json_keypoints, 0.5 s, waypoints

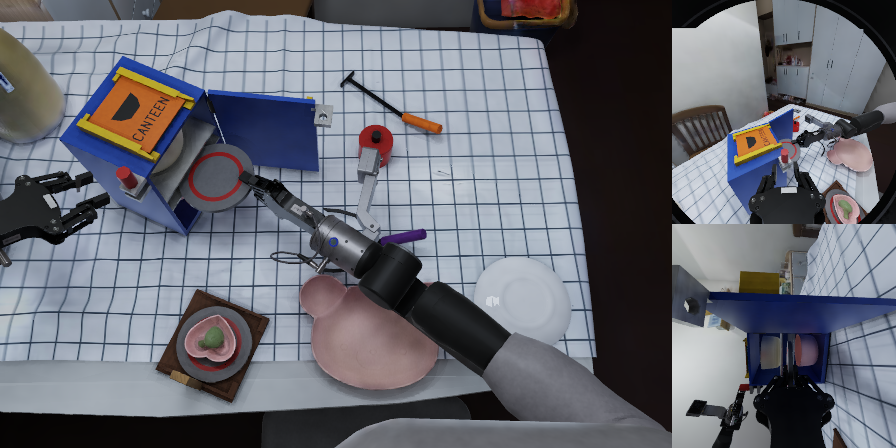R 481 199 119, 59 80 -7, -3 -7 -100, 8. L 404 368 252, 57 -73 -37, -78 -62 0, 32. Camera 116 73 856, 37 -1 -93, -1 -100 0
{"right": {"points": [410.6, 102.2, 127.3, 481.7, 199.7, 132.5, 480.9, 197.8, 104.7]}, "left": {"points": [335.4, 455.6, 296.8, 384.1, 352.2, 251.9, 424.7, 384.4, 251.8]}}

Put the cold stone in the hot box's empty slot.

{"right": {"points": [431.1, 143.9, 123.7, 502.1, 241.1, 125.2, 501.6, 239.8, 105.3]}, "left": {"points": [335.5, 455.8, 296.6, 383.3, 351.7, 251.7, 425.5, 385.0, 251.7]}}
